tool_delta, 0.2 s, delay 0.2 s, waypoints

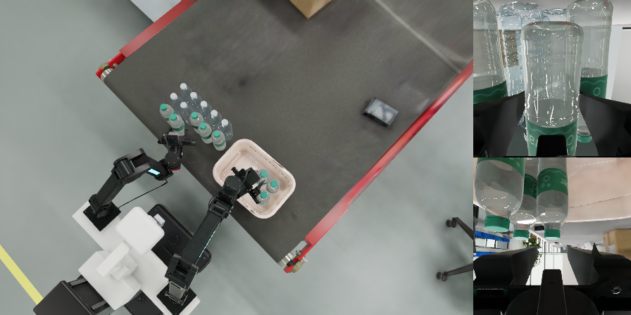R 89 1255 210, 70 50 50, -58 0 81, 44. L -269 1387 466, 5 5 100, -100 0 5, 57. Camera 1488, 0 97 23, 100 0 0

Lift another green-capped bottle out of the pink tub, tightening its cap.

R501500501499501499501 L506503499500501502460
